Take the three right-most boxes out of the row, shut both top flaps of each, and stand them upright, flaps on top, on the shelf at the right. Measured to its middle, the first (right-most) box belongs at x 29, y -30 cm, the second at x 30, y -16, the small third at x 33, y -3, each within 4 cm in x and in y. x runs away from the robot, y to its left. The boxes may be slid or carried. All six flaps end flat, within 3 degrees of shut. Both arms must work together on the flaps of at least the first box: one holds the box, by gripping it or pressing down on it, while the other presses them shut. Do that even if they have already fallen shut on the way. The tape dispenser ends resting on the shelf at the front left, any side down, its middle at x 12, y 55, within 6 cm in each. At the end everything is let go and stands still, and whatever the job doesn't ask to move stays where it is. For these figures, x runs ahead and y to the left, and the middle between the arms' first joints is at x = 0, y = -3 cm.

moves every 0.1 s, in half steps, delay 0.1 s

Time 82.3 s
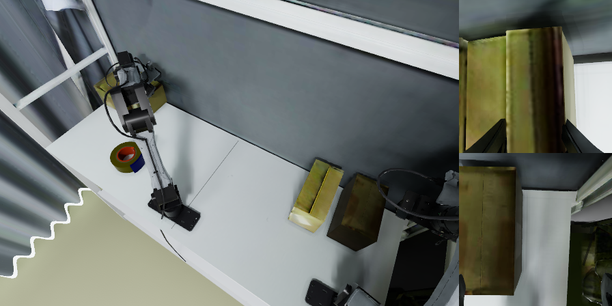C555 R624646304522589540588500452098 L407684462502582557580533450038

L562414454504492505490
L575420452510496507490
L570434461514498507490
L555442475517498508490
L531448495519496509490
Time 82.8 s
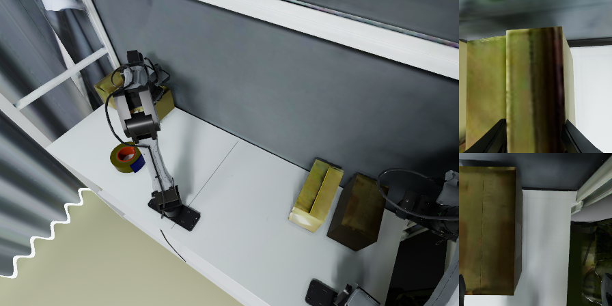C555 R624646304522589540588500452098 L421679447502588548583525450038

L516450510522496510490
L503444525525496511490
L498442529525498511490
L497438532524500509490
L497438532524500509490
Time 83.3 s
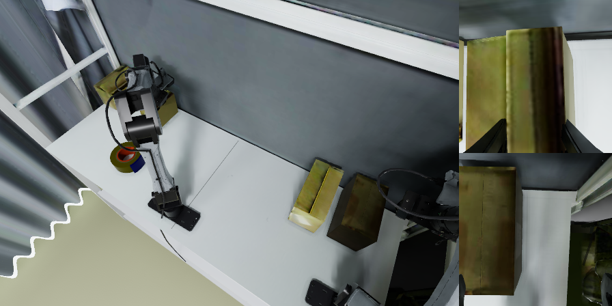C555 R624646304522589540588500452098 L424681443501588547584525451038

L496438530524502509490
L496438530524502509490
L498438529524502509490
L498438529524502509490
L496438530524502509490
L496438530524502509490
L496438530524502509490
L496438530524502509490
L498438529524502509490
L497444528521502508490
L497456523517502508490
L498472519511500506490
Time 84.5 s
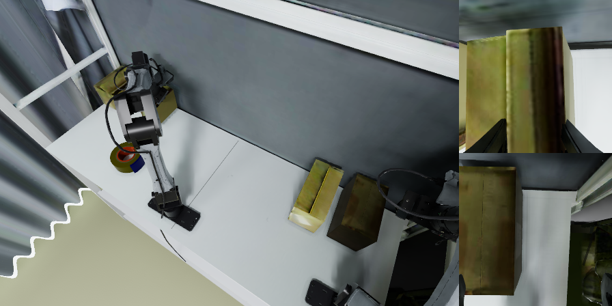C555 R624646304522589540588500452098 L424676445500585552583529453038

L499476518509500505490
L499476516509502505490
L499476516509502505490
L499476516509500505490
L499476516509500505490
L499476516509502505490
L499476516508502503490
L499476516508502503490
L499476516508502503490
L499476516508502503490
L509476509508502503490
L520480500508502503490
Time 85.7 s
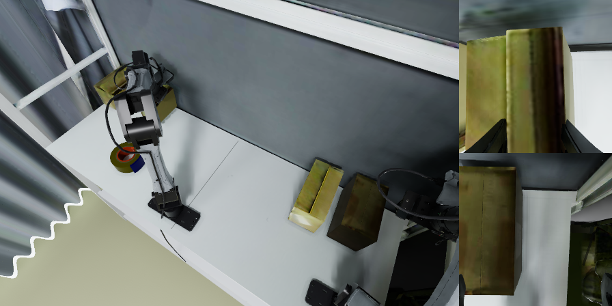C555 R624646304522589540588500452098 L424675445499585553583530453038

L550488475506502504490
L573492453
L605500426
L620502416
L627506407503494501490
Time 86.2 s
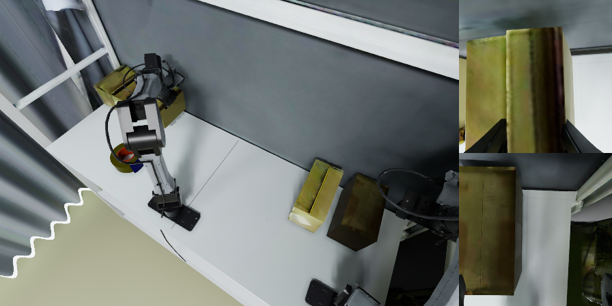C555 R624646304522589540588500452098 L439673437500584555580533450038

L628506404502492499490
L624508406502488499490
L621512405502486499490
L618520402498484501490
L614524397496482502490
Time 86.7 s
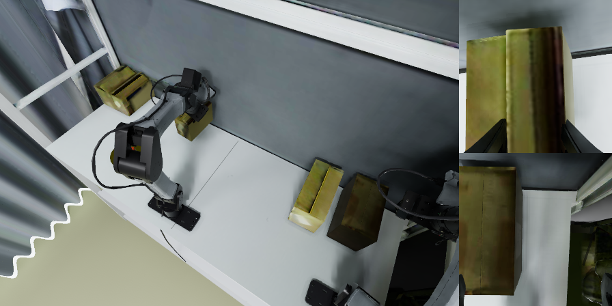C555 R624646304522589540588500452098 L468671420504582557578533447038

L610528399495478504490
L608528400496476506490
L606528405497474508490
L606528414497472508490
L610522423502472508490
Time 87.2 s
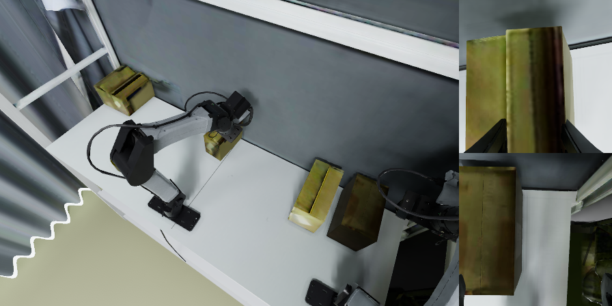C555 R624646304522589540588500452098 L502674395507583555576531443038

L611518425503472507490
L613518426504474509490
L612520429505476511490
L609522430506478513490
L604524430507480515490
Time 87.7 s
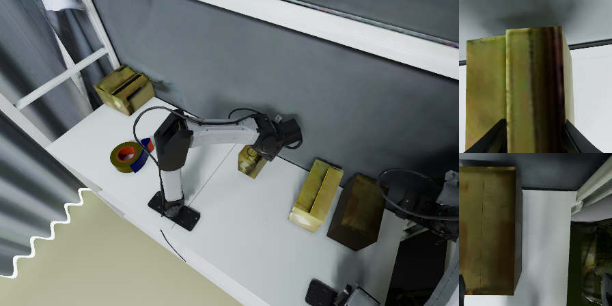C555 R624646304522589540588500452098 L535676377507584554579528446038

L588522438507482515490
L573522444508484516490
L542534463509484520490
L522544477510486522490
L493552494511490524490
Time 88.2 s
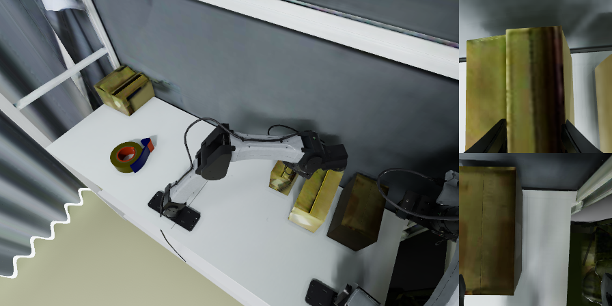C555 R624646304522589540588500452098 L560677363508584553583524449038

L479550503511492524490
L472534511512494521490
L474528514511496519490
L472526515511496519520
L472528515509496520520
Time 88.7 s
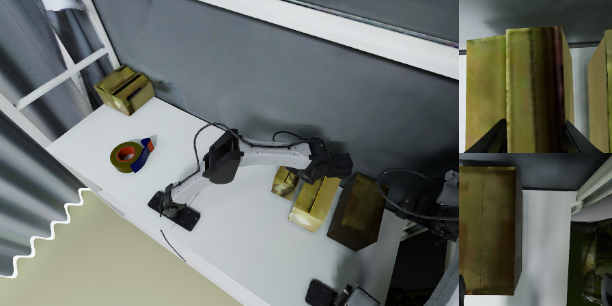C555 R624646304522589540588500452098 L562681360505584553584526452038

L474528514509498520514
L473528513509498520500
L475528512509498520500
L473528513509498520500
L473528513509498520500
L473528513509498520500
L474528510509498520500
L475528512509498520500
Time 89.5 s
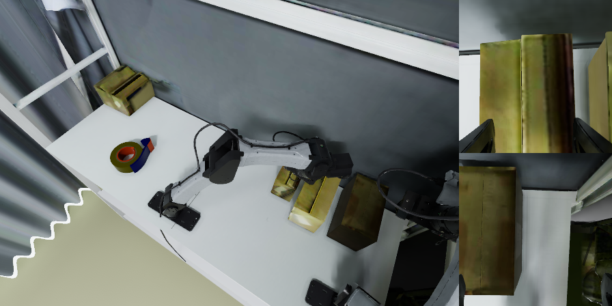C555 R624646304522589540588500452098 L562681360505584554584526452056

L474528510507498521500
L474530510507498519500
L475530507505498520500
L475528507505498520500
L477528506505498520500
L477528506504498518500
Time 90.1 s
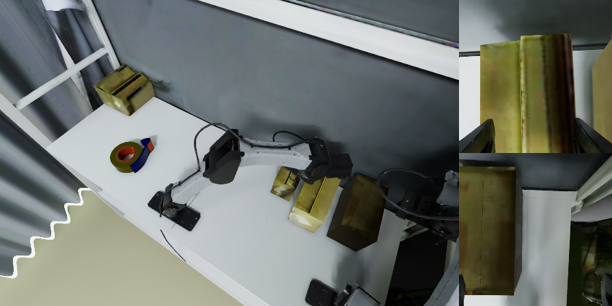C555 R624646304522589540588500452098 L562681361504583555584528453056

L478526506506498517500
L481522507505500515500
L481522507505500515500
L479522507505498515500
L479522507505500515500
L481522507505500515500
L481524507505500515500
L480524505505500515500
L481522507505500515500
L481522507505500515500
L479524507505500515500
L481512507505500515500
L481502507505500515500
L481474507505500515500
L481450507505500515500
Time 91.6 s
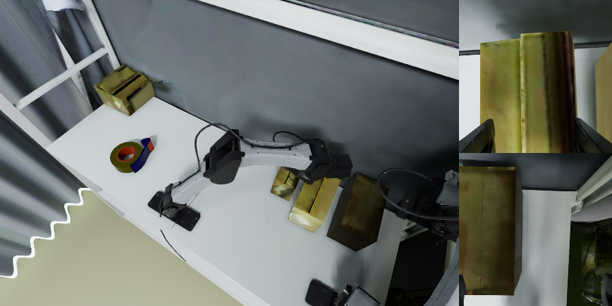C555 R624646304522589540588500452098 L561681361503583555584528453056

L480452505500498509500
L473472504496498506500
L470502501490498502500
L471508500483498492500
L478502501480498481487
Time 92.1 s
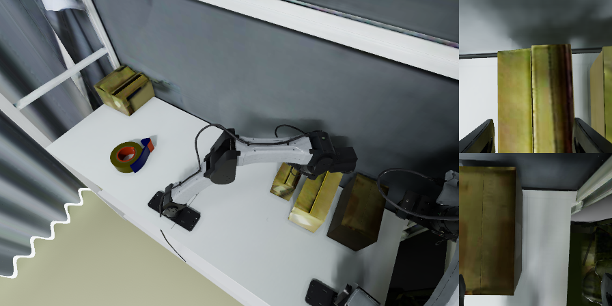C555 R624646304522589540588500452098 L561674361504584554584526453056

L490496502480498470487
L500500500478498466481
L505512497478500466488
L510526498482500475491
L513538499487502482500
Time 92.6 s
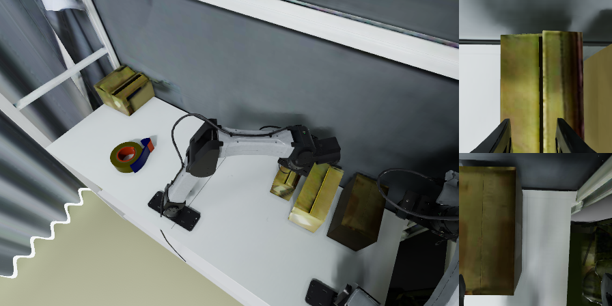C555 R624646304522589540588500452098 L557675361516589543588507453032

L513542500492502488500
L507546501495502494500
L504534505
L503526505
L498520505
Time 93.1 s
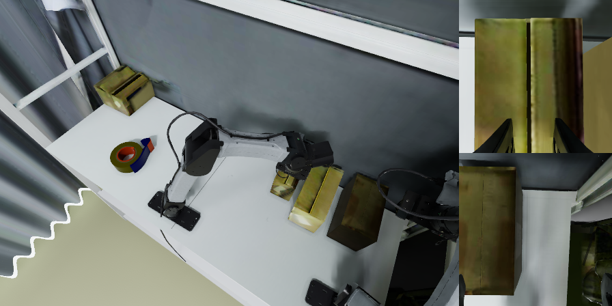C555 R624646304522589540588500452098 L559682360522589540588500453030

L495520504
L494520505
L491522504
L491522504498500505500
L488522503498500505500
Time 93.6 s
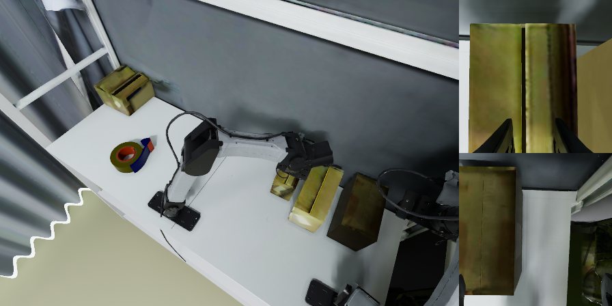C555 R624646304522589540588500452098 L560682360524588540588498453030

L488522503498500505500
L488522503499500507500
L488522503497500508500
L488522503497500508500
L488522503497500508500
L488522503497500508500
L488522503497500508500
L488522503499500507500
L488520503499500507500
L486508504499500507500
L484496503499500507500
L471466504499500507500
L458434508499500507500
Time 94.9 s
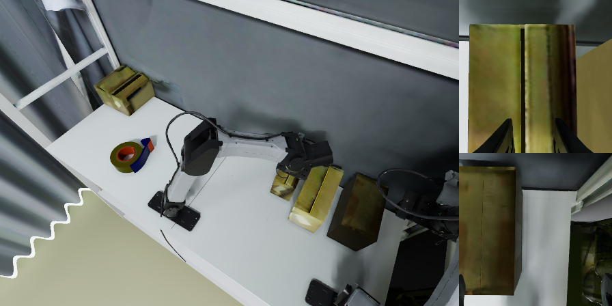C555 R624646304522589540588500452098 L560682360524588540588497453030

L422416516500500504519
L396402523502502499519
L359400529505504496531
L339414532506504499521
L347434531505506502527
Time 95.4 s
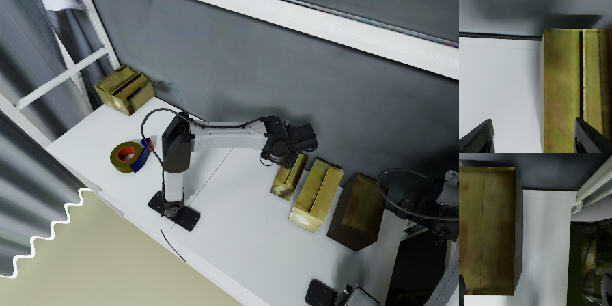C555 R624646304522589540588500452098 L542670365522589540589498454063

L363446528506506504517
L390460520504508505518
L407470514503508505510
L436478505503510505509
L454484501500508504500
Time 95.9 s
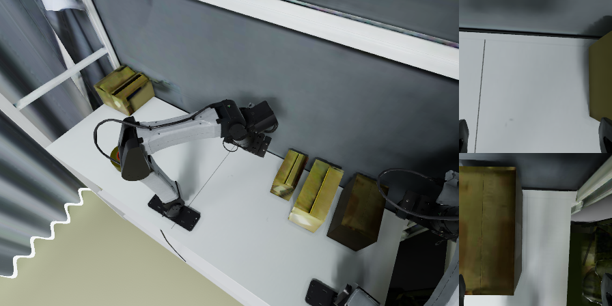C555 R624646304522589540588500452098 L517660371523587543589499455095

L476492496500508504500
L485496496499506503500
L491496495
L492494497
L494492496
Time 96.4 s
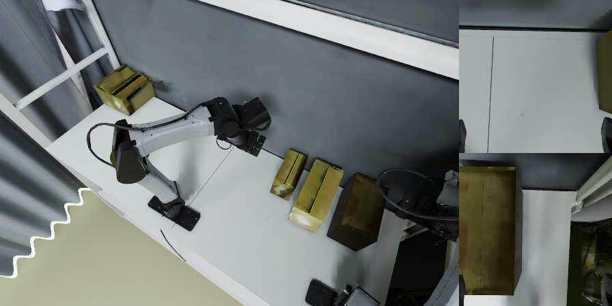C555 R624646304522589540588500452098 L514659371522588542588500452097

L495492498
L495492498
L495492498
L495492498
L495492498
L495492498
L495494498
L497496499
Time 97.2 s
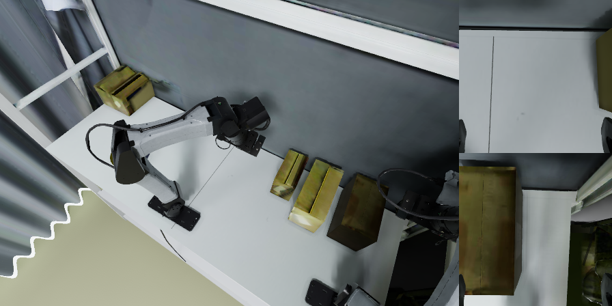C555 R624646304522589540588500452098 L513658371523588542587500451097

hold
hold
hold
hold
hold
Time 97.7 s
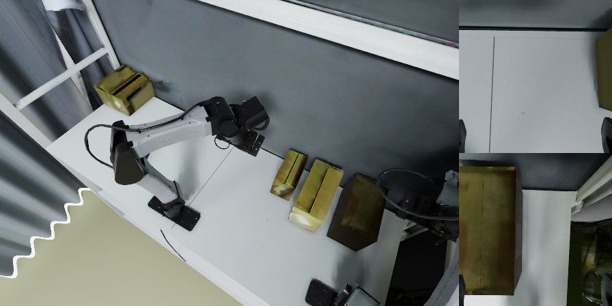C555 R624646304522589540588500452098 L513658371523588542587500451097

hold
hold
hold
hold
hold
